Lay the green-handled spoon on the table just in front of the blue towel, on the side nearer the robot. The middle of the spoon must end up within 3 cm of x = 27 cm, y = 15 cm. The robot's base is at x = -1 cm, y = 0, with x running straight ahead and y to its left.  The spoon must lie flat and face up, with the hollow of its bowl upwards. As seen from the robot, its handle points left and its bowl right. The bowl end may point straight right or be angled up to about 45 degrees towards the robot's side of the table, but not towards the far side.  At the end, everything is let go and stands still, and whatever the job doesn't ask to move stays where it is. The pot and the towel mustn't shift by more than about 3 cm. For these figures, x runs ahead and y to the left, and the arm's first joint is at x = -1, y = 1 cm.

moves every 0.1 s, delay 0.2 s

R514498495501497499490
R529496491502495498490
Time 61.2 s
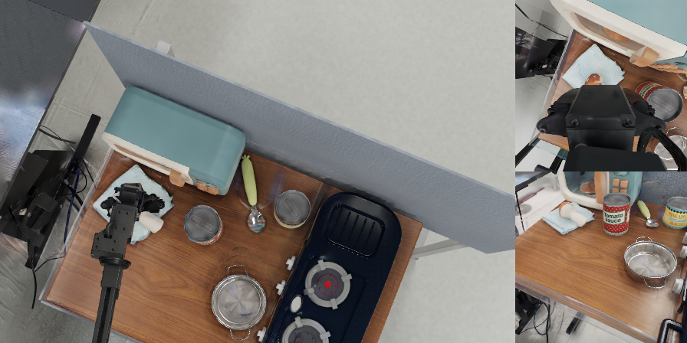C581 R448825289495598520400495499049

R536494489502495497494
R544496490503497498500
R546498492503497498500
R543499493503498498500
R543502496503498498500
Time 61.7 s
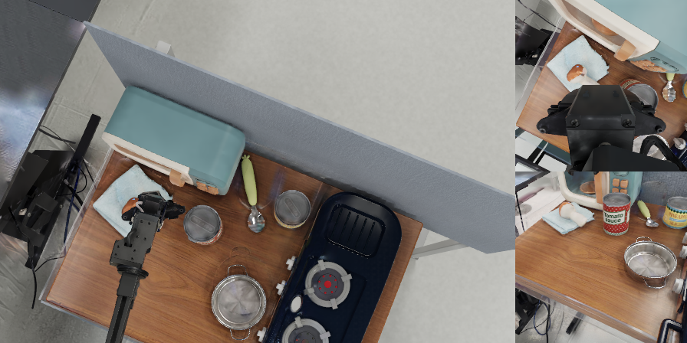C581 R459824285496598520401499487039

R544504498503497498500
R543504499503497498500
R544507502503497499500
R545510502503497499500
R543511502503498499500
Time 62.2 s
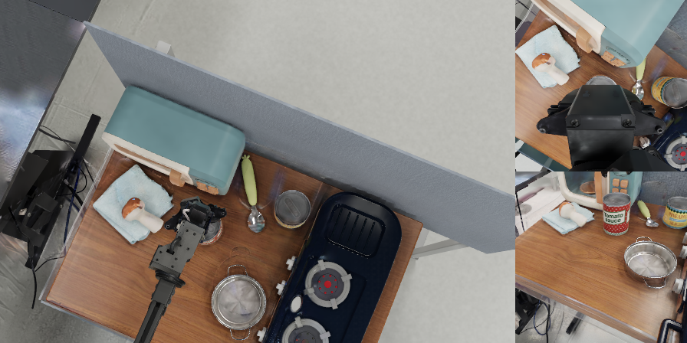C581 R477824284498597525403504477039

R541516504503497499500
R539519508503496498500
R535521508502497499500
R522526510
R511529511500500500500
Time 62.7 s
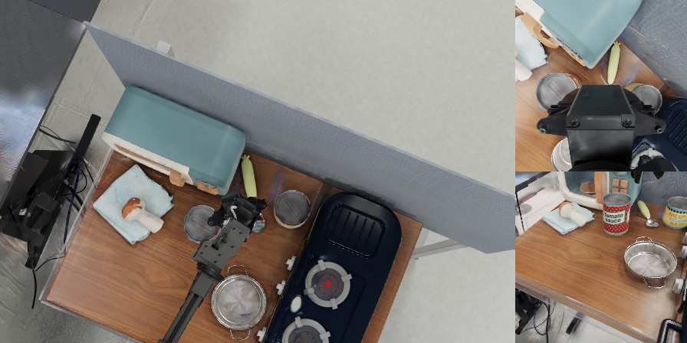C581 R493829287498595530406508468039

R504526511501499500500
R502522510
R502515508
R501514506
R500512505
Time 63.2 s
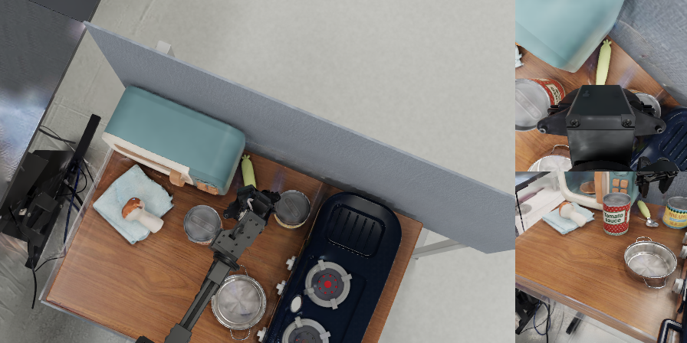C581 R498839291498595530406509468039

R500510504
R499509503
R499509504
R499510503
R498510502
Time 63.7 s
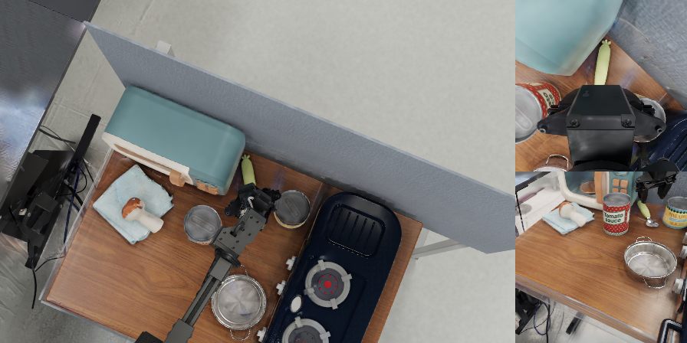C581 R498843293499595531406509468039

R499507502
R499504501
R499504501
R500504501
R500504501
R500504501
R499502501
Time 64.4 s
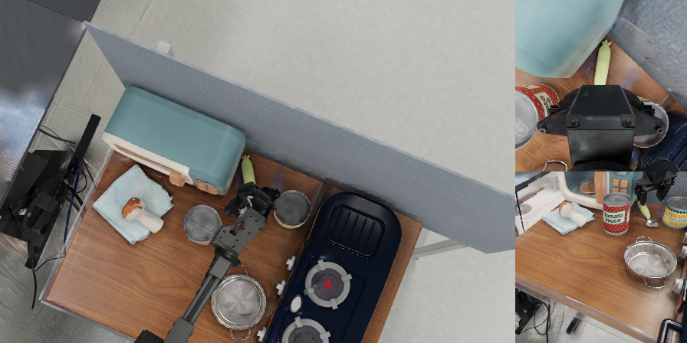C581 R498845293499595531406509468039

hold
hold
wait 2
R501501503
R501503506
R501504506
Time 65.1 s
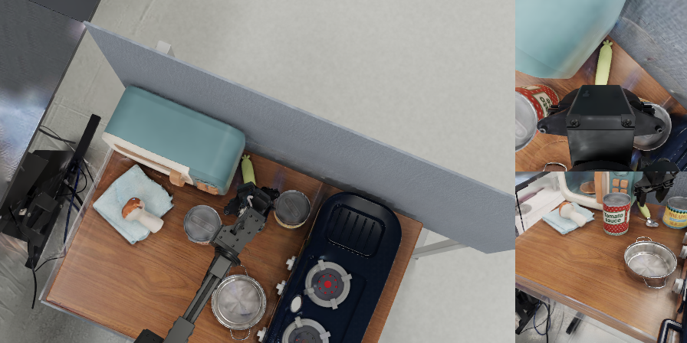C581 R498846294499595531406509468039

R500505504
R500506504
R501505504
R500506502
R500508500
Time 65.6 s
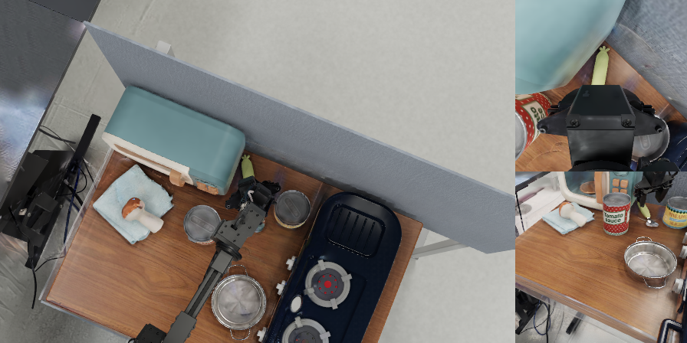C581 R498848297500594533406511467039

R500507499
R500506499
R500506500
R500507499
R500508499
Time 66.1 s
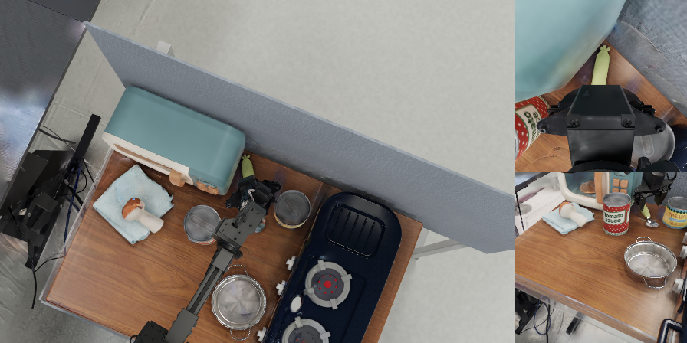C581 R498850297499595532406510467039

R500508500
R500507499
R500507499
R500508499
R499509498
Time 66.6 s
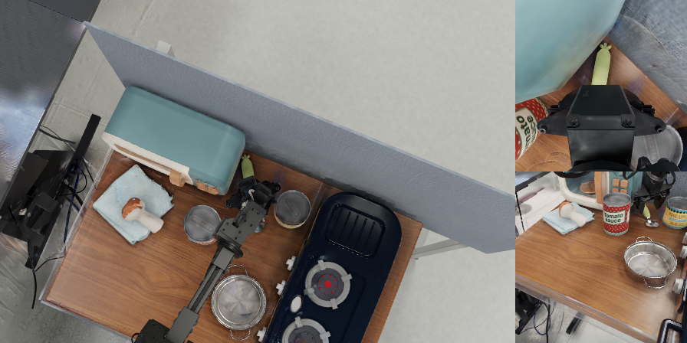C581 R498853298499595532406510467039

R499509498
R499509499
R499509499
R499509498
R500500500500500500500
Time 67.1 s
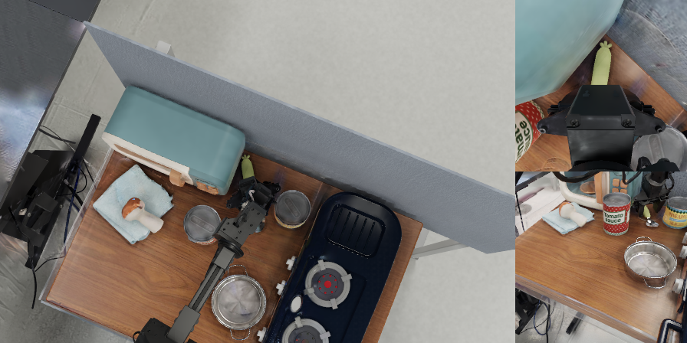C581 R498856298499595532406510468039

R500500500
R500503499
R499503499
R499502498499504500461
R499501499499507500461
R499502499499508501475
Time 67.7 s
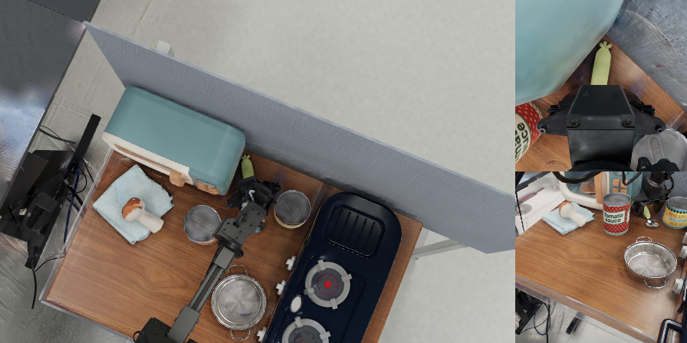C581 R498856298500594534406511469025

R500501498499507500481
R500501498499504500481
R499500498499501500481
R499500498
R499501498
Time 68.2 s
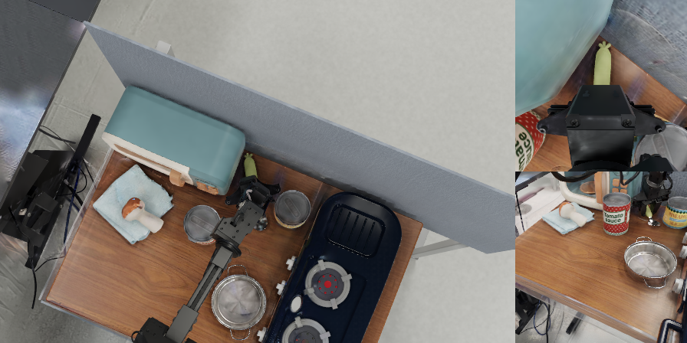C581 R499857299502594534403511477020

R499501498
hold
hold
hold
hold
R501487499
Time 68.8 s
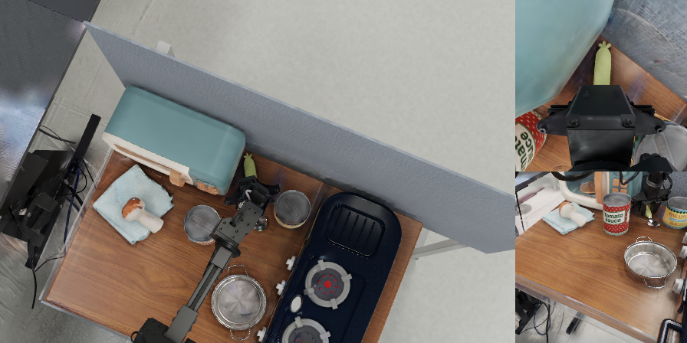C581 R498857298502594533403511477020

R503473499
R505462487
R508449477503499499490
R505448465503497499490
R502455457503496499490
R497467460503496499490
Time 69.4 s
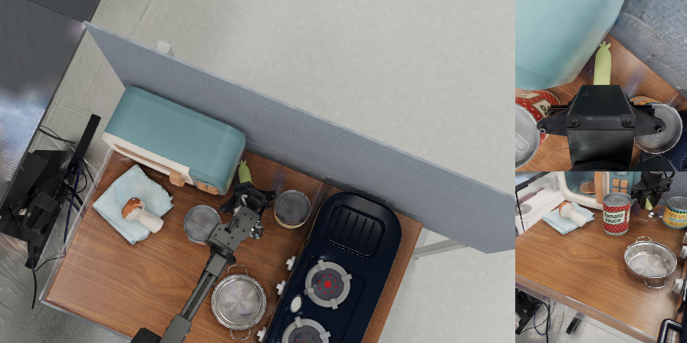C581 R496846292501595530404509473020

R491473467504496499490
R488478472504495499490
R481482477504494499490
R477484481504494498490
R473486484503494499490
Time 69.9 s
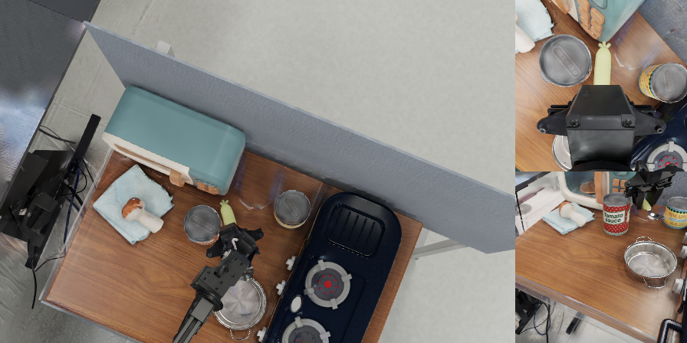C581 R489837273496596529407507463020

R469489489503493499490
R465492494503491499490
R463494496503491499490
R463496499503491499490
R462499500503491500490
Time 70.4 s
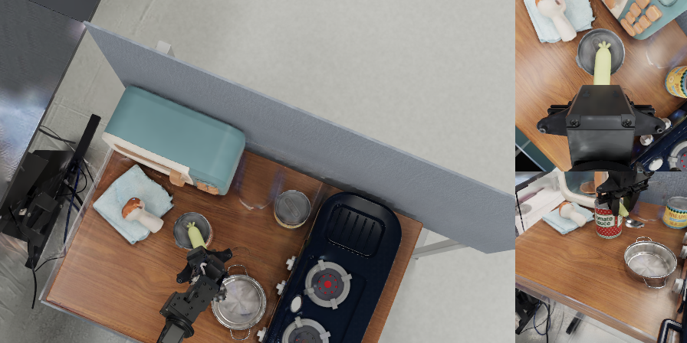C581 R474835264493596529412508453020

R461501500503491500490
R461504499502491500490
R460508499502490500490
R462508500502491500490
R464510499502491500490
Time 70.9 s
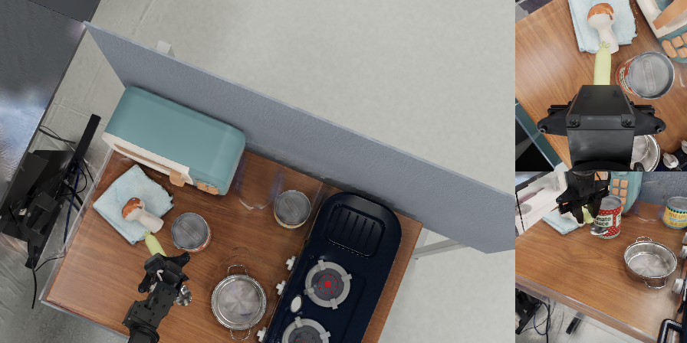C581 R458838262489595528419508442020

R464512499502491500490
R464514498502491500490
R467517499502492500490
R472518499501493501490
R478517499500494501490
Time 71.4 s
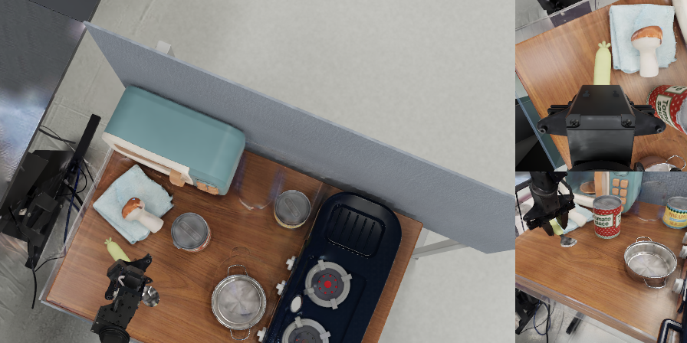C581 R442844260486595529427510433020

R483515499500495500490
R486511500501496500490
R491510501
R494509502
R497508502
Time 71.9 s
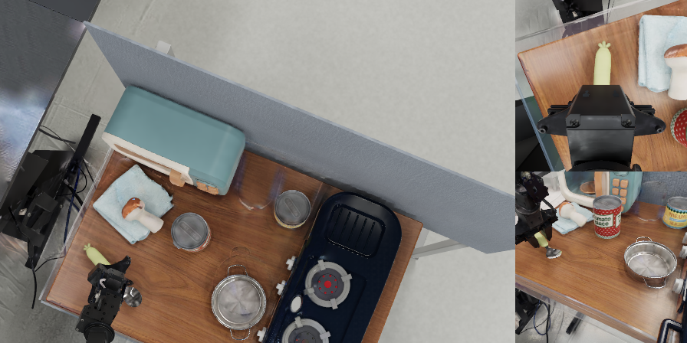C581 R433852259483594528433510427020

R498507501500499500490
R497507502
R497507502
R498506502501499500490
R499503502
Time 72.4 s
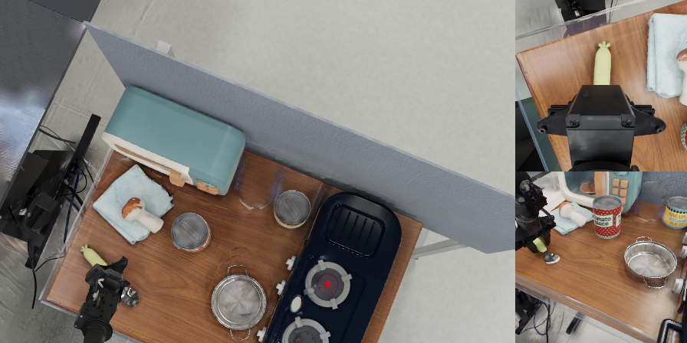C581 R431855259482595527433509426020

R500501502
R500500503
R500500503
R500500503
R500500503
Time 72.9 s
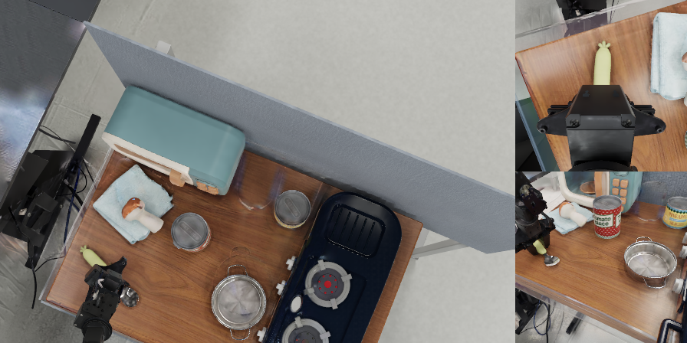C581 R431857259482595527434509426020

hold
R500499501500500500523
R500499501500500500523
R500493501500500500519
R500487500
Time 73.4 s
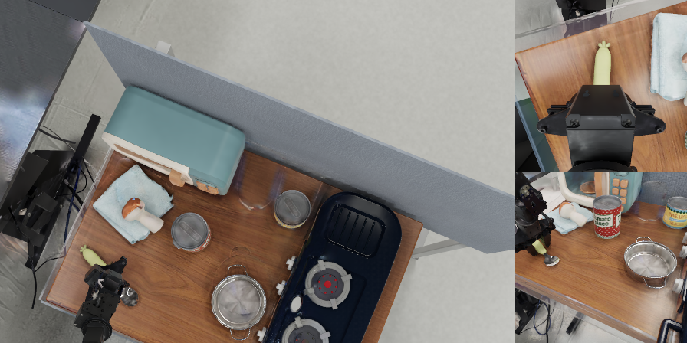C581 R431857259482594528434510426031

R500471501
R500457501
R500466505504500500500
R500483505504500500500
R500494502
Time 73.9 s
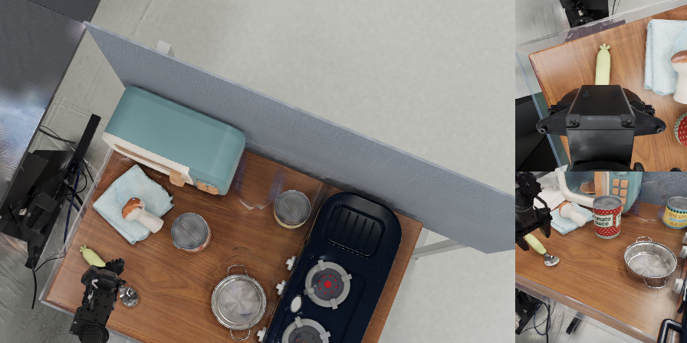C581 R431848258483595526434509425042

R500496502
R500496501
R500496501
R500497501
R500497501
R500498501
hold
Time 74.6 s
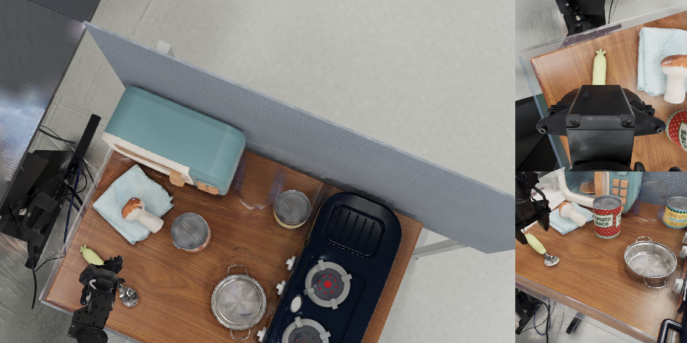C581 R431846259483594528434510426042

hold
hold
R505500500498492498478
R509500501495485495478
R513501501495483493487
R514503501495483493500
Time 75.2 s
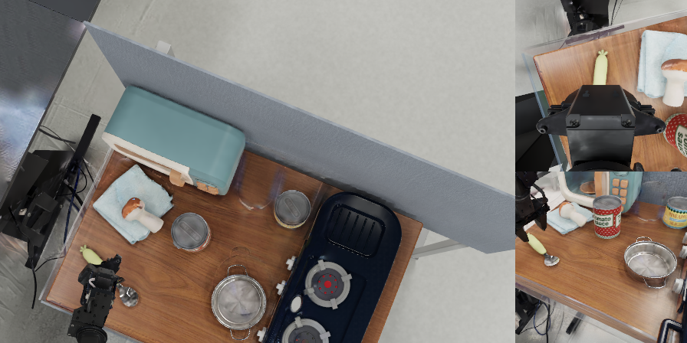C581 R431845259482595525440510420028

R515505500494483493500
R515505501494483493500
R515505501495483493500
R515505501496483493500
R515505500496483492500
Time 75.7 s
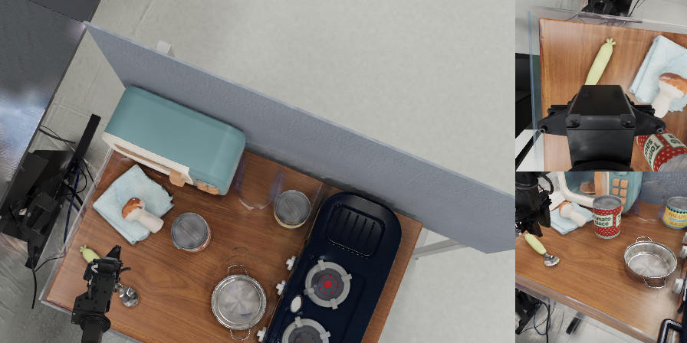C581 R436844260489599513472509405021

R515504501496483492500
R514505501497483492500
R514505501498483492500
R514505500498483492500
R515506501499482491500
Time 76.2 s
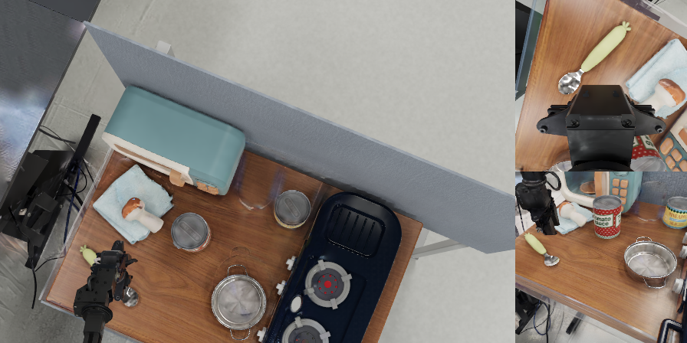C581 R442845261502600507505507400021

R515507502500483491500
R515508503500483492500
R517511504501482492500
R519514503501483492500
R520515502501484493500
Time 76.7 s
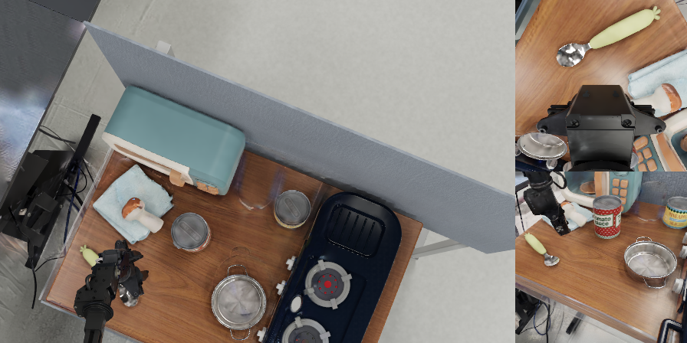C581 R448846263515598510538504408021

R519516501501483493500
R522517503502484493500
R523518505502486494500
R517514501500492496500
R513509501
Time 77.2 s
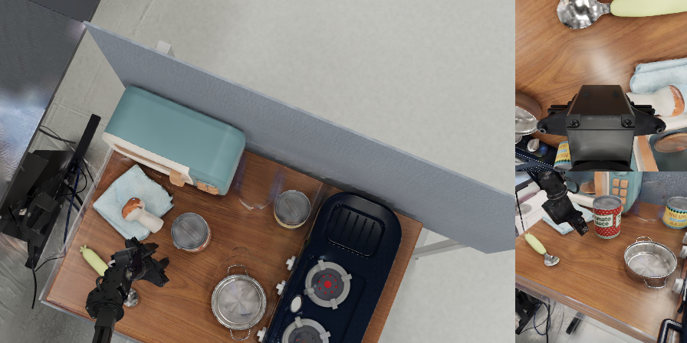C581 R457850267524594523565502424021

R513506505
R515505507
R515505505
R511505502
R510505502
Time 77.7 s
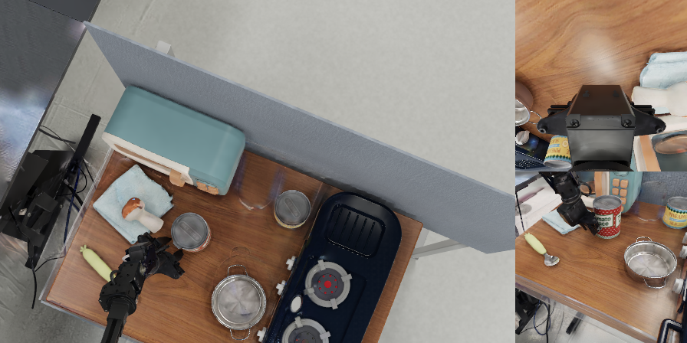C581 R462852270526593525570500428021

R510503503
R510504502
R508504500
R508504500
R509504501
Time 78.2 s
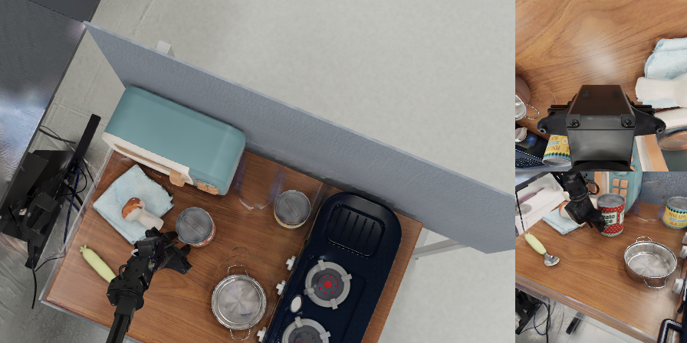C581 R465852273526593526570501428021

R508505501
R506505498
R504505497
R503504497
R503504497
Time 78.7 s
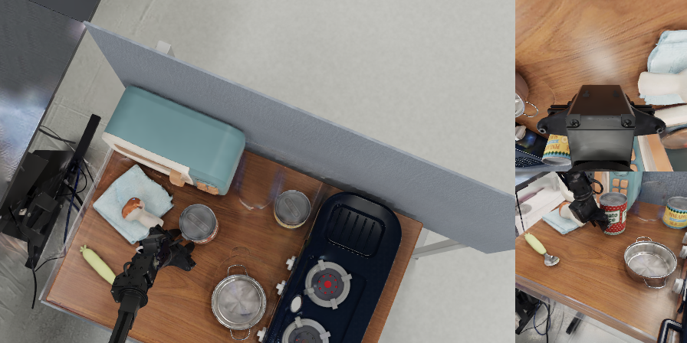C581 R467852274526593526570501428021

R504504497
R503503498
R502502499
hold
hold
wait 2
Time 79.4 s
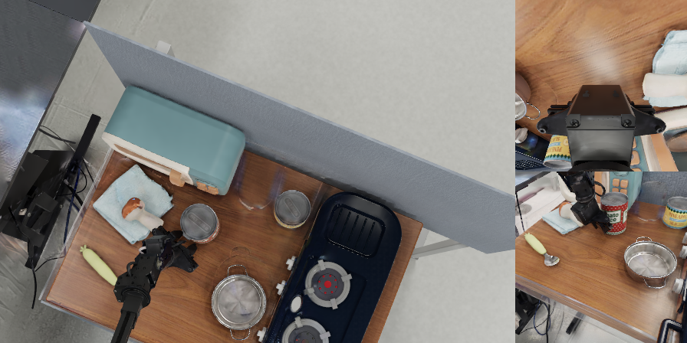C581 R468853273525593525569500428021

R496495494500500501528
R492490488500500500528
R496472481500500500517
R499454478
R508444480
R517442481
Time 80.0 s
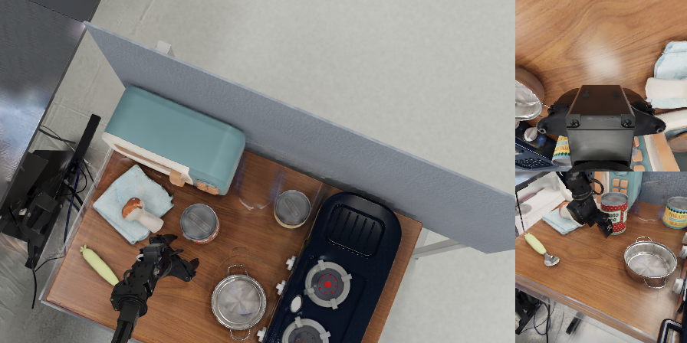C581 R467848268524594522569499428048

R514464488503502499500
R507485495503503499500
R501496499
hold
hold
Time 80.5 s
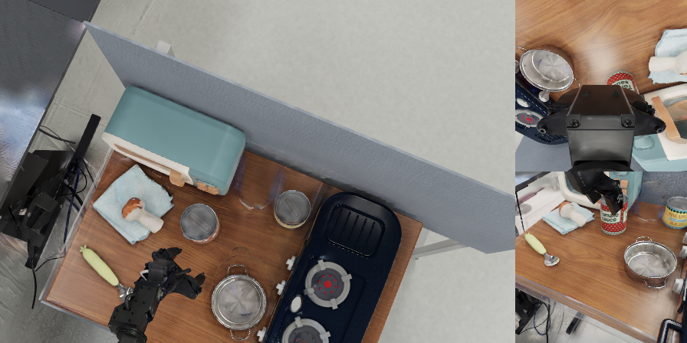C581 R471831262525594524569500428048

hold
hold
hold
hold
hold
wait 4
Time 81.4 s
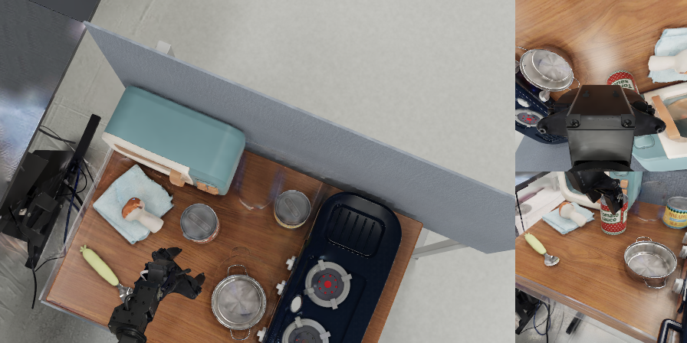C581 R471831262525594524569500427048

hold
hold
hold
hold
hold
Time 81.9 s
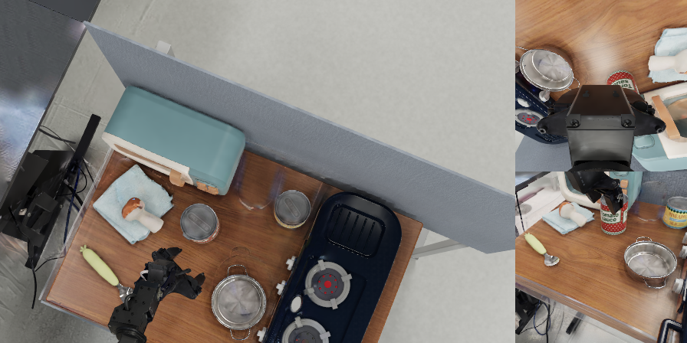C581 R471831262525594524569500427048

done
